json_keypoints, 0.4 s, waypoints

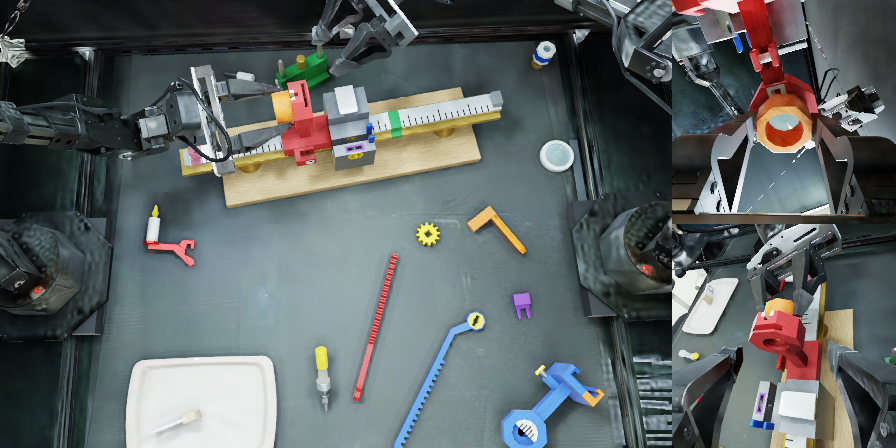R 251 11 236, -46 78 -42, 87 31 -39, 65. L 198 83 182, 18 -98 0, 95 17 26, 41. Camera -171 13 885, 27 -1 -96, -3 -100 0
{"right": {"points": [306.2, -82.9, 286.3, 213.6, -2.5, 252.0, 287.5, 23.6, 219.2]}, "left": {"points": [176.5, 201.1, 181.7, 227.3, 88.4, 190.2, 169.0, 77.7, 174.1]}}

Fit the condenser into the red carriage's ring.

{"right": {"points": [305.8, -83.2, 286.4, 213.1, -3.0, 252.1, 286.9, 23.3, 219.3]}, "left": {"points": [175.7, 201.2, 180.7, 206.4, 84.8, 184.5, 187.6, 81.4, 178.4]}}
